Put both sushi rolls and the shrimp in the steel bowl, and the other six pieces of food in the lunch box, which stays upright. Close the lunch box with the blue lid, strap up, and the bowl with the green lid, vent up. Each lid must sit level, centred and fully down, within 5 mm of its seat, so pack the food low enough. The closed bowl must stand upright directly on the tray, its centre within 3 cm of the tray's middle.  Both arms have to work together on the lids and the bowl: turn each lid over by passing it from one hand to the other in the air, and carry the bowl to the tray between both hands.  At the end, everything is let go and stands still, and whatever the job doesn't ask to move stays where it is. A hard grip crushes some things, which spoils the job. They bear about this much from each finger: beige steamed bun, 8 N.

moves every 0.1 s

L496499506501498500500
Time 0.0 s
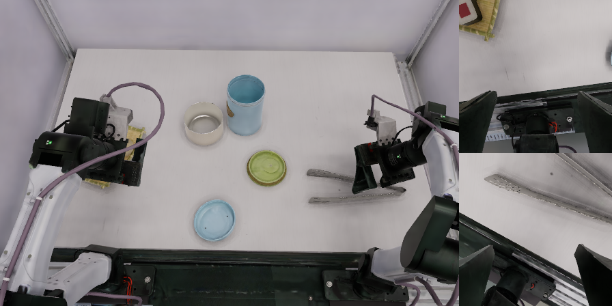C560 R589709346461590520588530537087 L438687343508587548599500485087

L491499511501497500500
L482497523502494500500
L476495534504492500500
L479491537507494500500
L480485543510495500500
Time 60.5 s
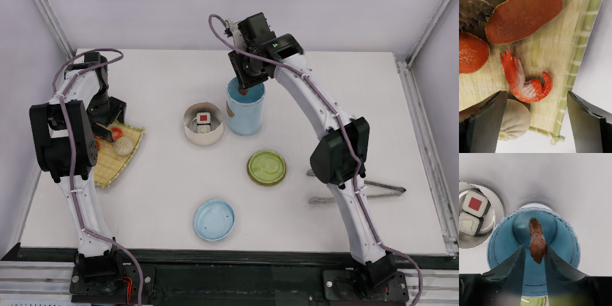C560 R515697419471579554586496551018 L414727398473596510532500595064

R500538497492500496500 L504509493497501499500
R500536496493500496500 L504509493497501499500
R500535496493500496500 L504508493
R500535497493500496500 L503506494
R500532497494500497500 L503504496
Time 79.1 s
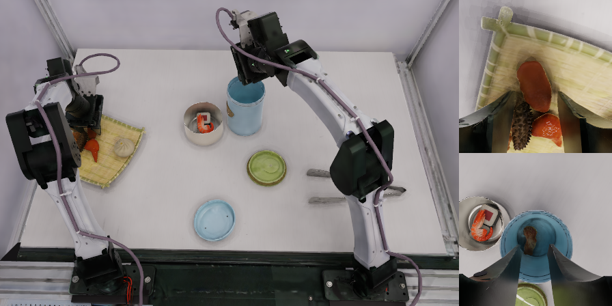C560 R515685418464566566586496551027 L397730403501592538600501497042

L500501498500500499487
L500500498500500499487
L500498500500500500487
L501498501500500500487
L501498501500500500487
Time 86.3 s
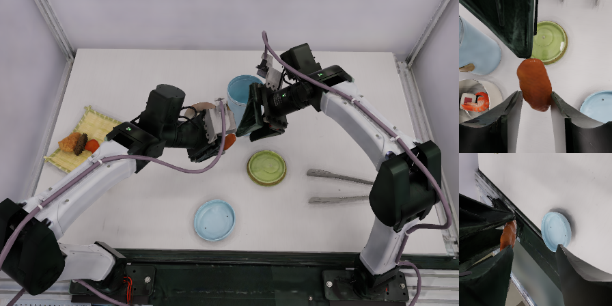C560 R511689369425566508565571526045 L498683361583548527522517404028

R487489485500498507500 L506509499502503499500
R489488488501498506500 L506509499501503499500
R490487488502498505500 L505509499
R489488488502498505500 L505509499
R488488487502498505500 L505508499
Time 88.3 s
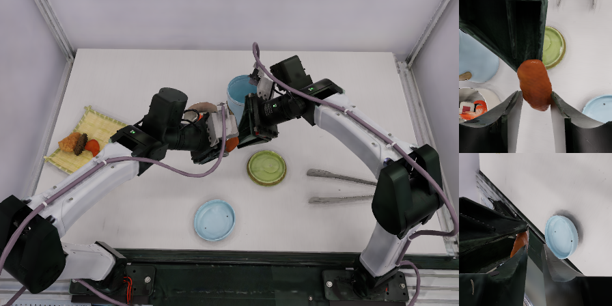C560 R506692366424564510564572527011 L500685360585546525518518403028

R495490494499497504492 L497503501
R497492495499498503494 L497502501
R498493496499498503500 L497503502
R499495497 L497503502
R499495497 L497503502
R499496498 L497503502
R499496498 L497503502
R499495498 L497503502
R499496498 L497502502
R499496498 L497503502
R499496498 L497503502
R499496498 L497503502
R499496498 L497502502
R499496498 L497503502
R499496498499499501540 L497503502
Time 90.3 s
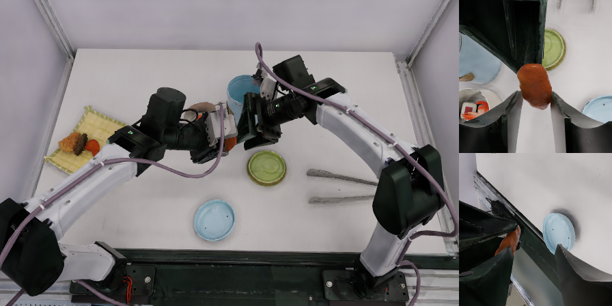C560 R509693366426566510566571524044 L500683360586544525518519404028

R489488495501496506500 L498508502498498503500
R489488495501496506500 L498508502498498503500
R491486496501496506500 L498508502498498503500
R493484497501496506500 L498508502498498503500
R499479499501496506500 L498508502498498503500
R504474501501496506500 L498508502498498503500
R509469504501496506500 L498508502498498503500
R512466506501496507500 L496511502497497504500
R511470505501495507500 L493516500495497505500
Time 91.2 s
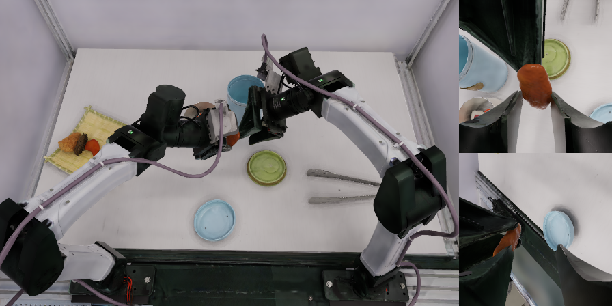C560 R512687367425565510565571526045 L502680361588540526518523404028

R509476503500496506500 L490523498493496507500
R505487501500496504500 L491522497492497507500
R506499502 L491520497493497506500
R511513507499502494500 L492511498496497504500
R514519511499505491500 L494501499
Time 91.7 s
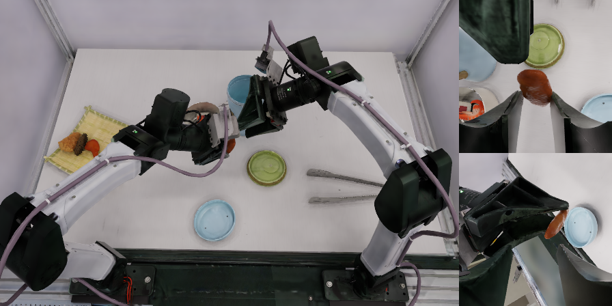C560 R509677365416554503553580530047 L500686360585547524518517403027

R515521512500506490500 L497496501
R515522513500506489500 L499493501
R514522513500506490500 L499492501
R512521513501506490500 L500492501
R510519514501506491500 L500493501
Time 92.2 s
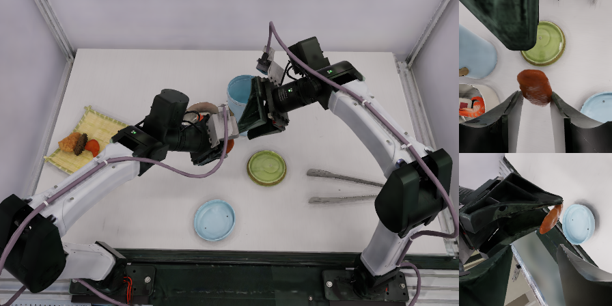C560 R510678365418557503555578530047 L499686360584548525519518403027

R508517512501505492500 L501496501
R505514509500504494500 L501498501
R502509506500502496500 L501498501
R501504503 L501498501
L501498501
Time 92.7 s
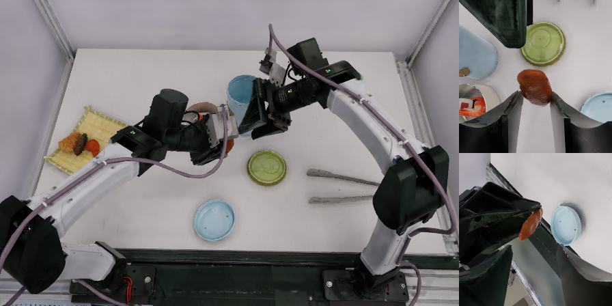C560 R513683367422562506561574528047 L499686360584548525519518403027

R499498500 L501499501
R499497500 L501499501
R499497500 L501498501
R499497500 L502499500
R499498500 L502499500
hold
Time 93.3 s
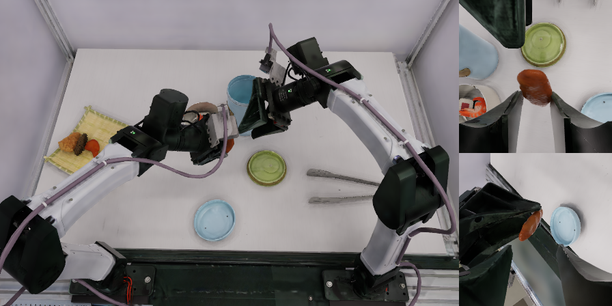C560 R513682367422562507561574528047 L499686360584547526519518404027

hold
hold
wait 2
R496502498
R493504496
R488510493
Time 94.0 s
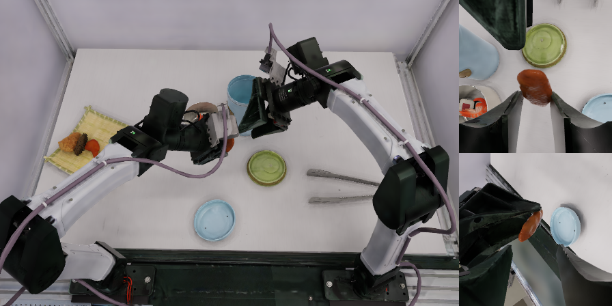C560 R512682368422562507561574528047 L499685360585547526519518404027

R485514492
R484517489
R488512491
R490508494
R492507496
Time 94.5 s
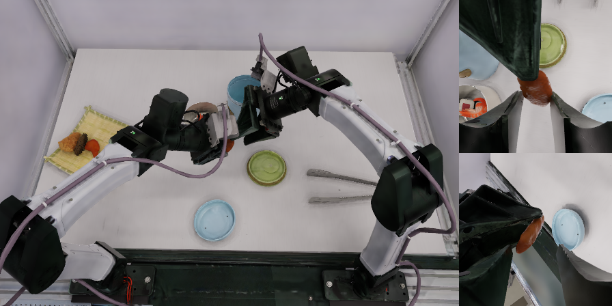C560 R508687365421561505560575528047 L499685360585547526519518404027

R492508495
R492508494
R493507494
R494506494
R494505494
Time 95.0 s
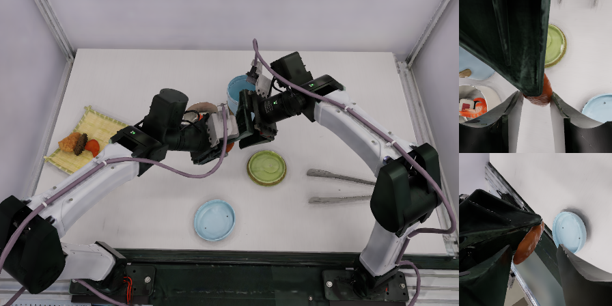C560 R505689364421561505560575528047 L499685360585547526519518404027

R496504495
R498502495
R499501496
R500501496
R500501496501502500494
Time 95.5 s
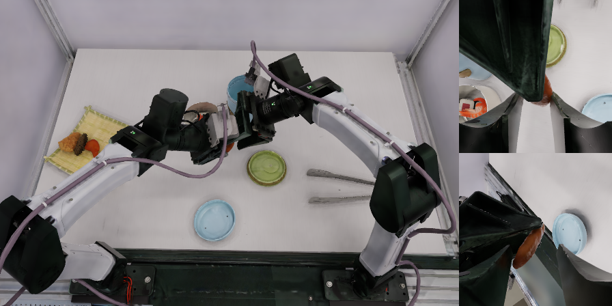C560 R504690364421561505560575528047 L499685360585547526519518404027

R500501495501502500494
R501500496501502500487
R502501497500501499487
R502502499500501498487
R503505499499501498487 L499500502
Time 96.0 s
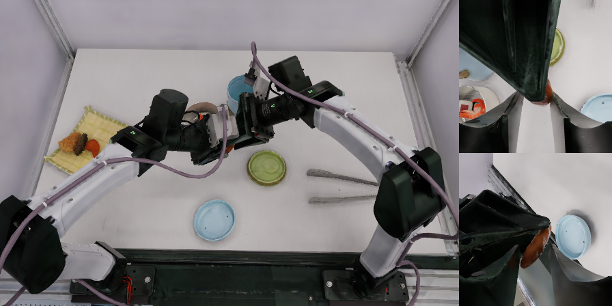C560 R503688363420559507558576529028 L500686360585547525519518403027

R503506499499501497487 L499500502
R504507500498501497487
R503507499498500498488
R503506499498500498489 L500498501
R502505499499500499489 L500497501
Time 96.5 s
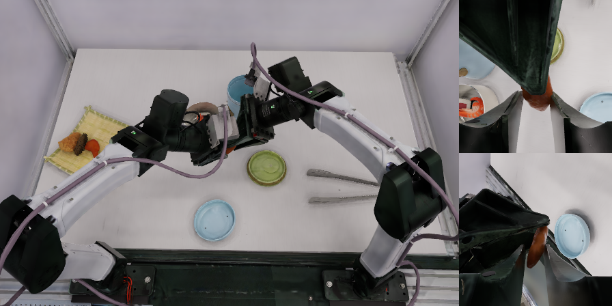C560 R504689363421561507560575528017 L499686360584548525519517403027

R501504500499499499490 L501497502
R501503500499499500491 L501496502
R500502500500499500491 L501496502
R500502500500499500495 L502496502
R500502500500499500495 L502496502
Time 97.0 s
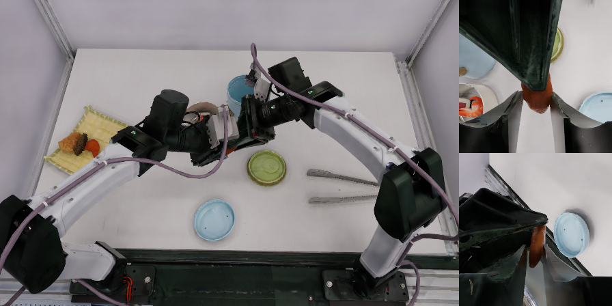C560 R504689363421561507560575528014 L499686360584548525519517403027

R500502500500499500495 L501496502
R500502500500499500504 L501496502
R500501500 L501496502
L502496502
L502496502
L502496501
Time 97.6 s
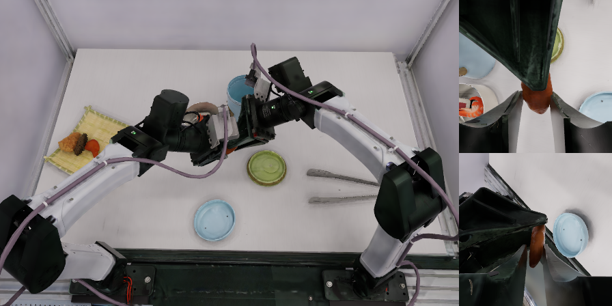C560 R504689363421561507560575529014 L499686360584548525519517403027

L501496502
L501496502
L501497502501500499521
L501496501501501499521
L501497501501501500517
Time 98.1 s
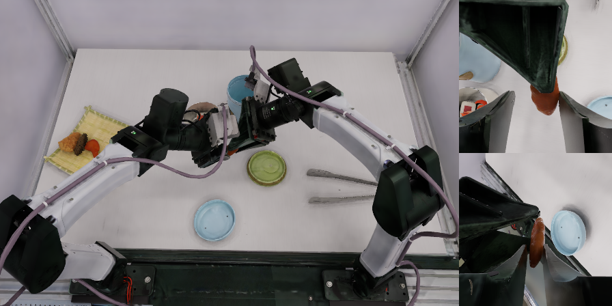C560 R505692362422563505561574528014 L500685361585545526519519404047

R497494502 L498503497
R497491501502501502500 L498503497
R497491501502501502500 L498504497
R497491501502501502500 L497506497497500502500
R501488503501501503500 L493512495497500502500
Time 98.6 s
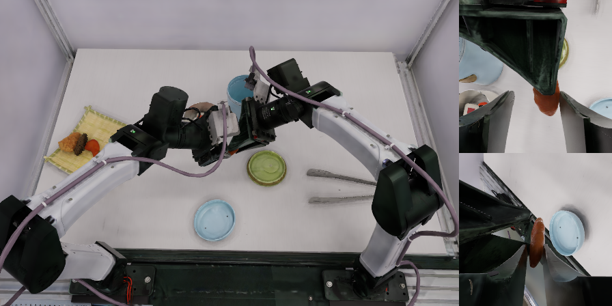C560 R505692362423563505562574527014 L501683361586544526519520404048

R506484505502501503500 L489516493497500503500
R512478512504501501500 L477523492496499503500
R517472518506501500500 L465530490495497504500
R515470526511500497500 L455532492493495505500
R512478529513500495500 L453529494492495506500
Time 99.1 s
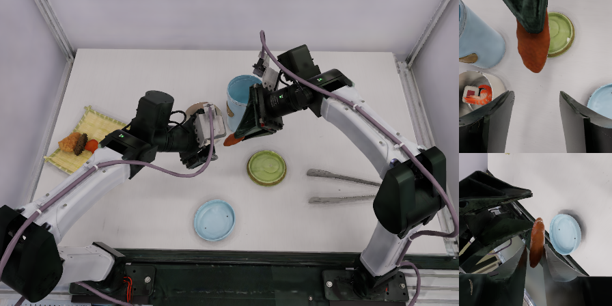C560 R509684368423562512563572530014 L491687363583546531524520405048

R509491527512500492500 L457525495491496506500
R507501528512501489500 L456527495490496507507
R507503531513502488500 L456527494488496507507
R506500535515502488500 L454525495488495507505
R504499527512501491500 L468520492490497505500
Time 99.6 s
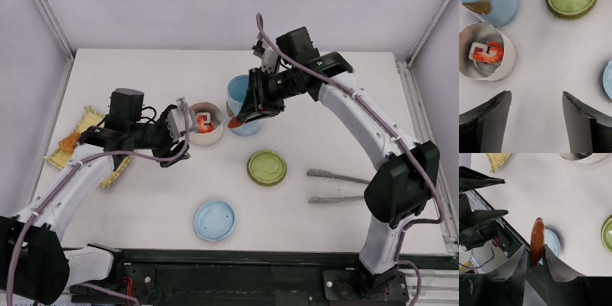C560 R511681379430568522570560539014 L473692367576554537534516407054

R504499527513501491500 L470517493490498504500
R504500528514501490500 L469516496490498504500
R503498533516501489500 L462516501489496504500
R502498528513501491500 L470515499490496504500
R502500528513501491500 L472515496490497504507
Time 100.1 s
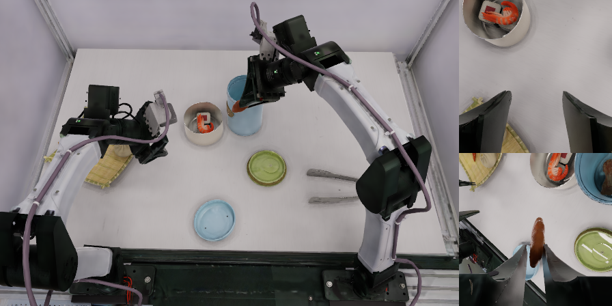C560 R513679389438570534577547544014 L459695370569560540541512410055

R502501528514501490500 L471515495489497503507
R501500533516501489500 L462516499489495504505
R500500527513501492500 L469515498490496503500
R500500529514501491500 L472516495489497503500
R500500531516501491500 L471515495489496503500
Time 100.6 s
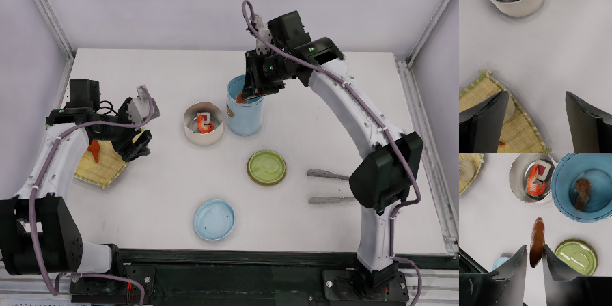C560 R515680396446572543582532548014 L447697373563566541547509412061

R499498538519501490500 L462515499489494504500
R497497531516501493500 L469515497490495503500
R497496534517501493500 L469516496489495504500
R497494536518501492500 L469517496488495504500
R497494541521501491500 L461517499488493505500
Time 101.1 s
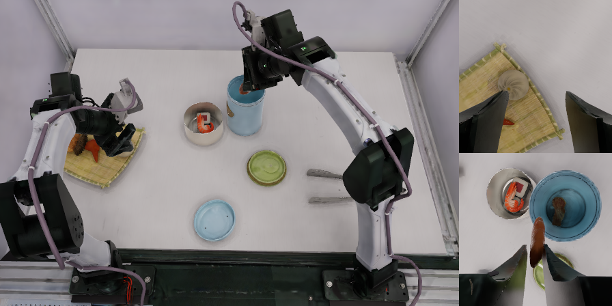C560 R516681404454572552585519550014 L436699377558570542553507415061

R496493534517501493500 L468516496489494504500
R497496531516501494500 L469517494489494504500
R497497529515501495500 L469516495488494504500
R496498531516501495500 L461516499487493505500
R496500526513501496500 L469516496488494504500
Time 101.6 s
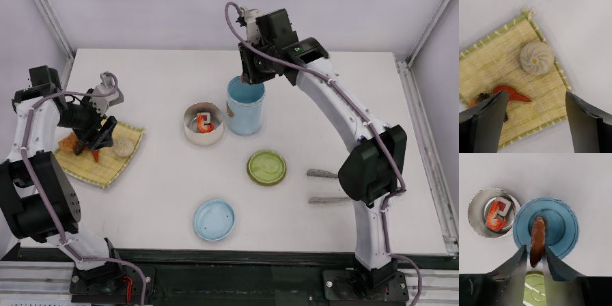C560 R516680413460566563586504551014 L419701382548576543562506421061

R496506520510501497500 L469517494488494504500
R496510515507500497500 L470517492488494503500
R496511513506500497500 L461516497487492504500
R495505512506500498500 L469515495489493503500
R495502511506500499500 L470517493488493503500
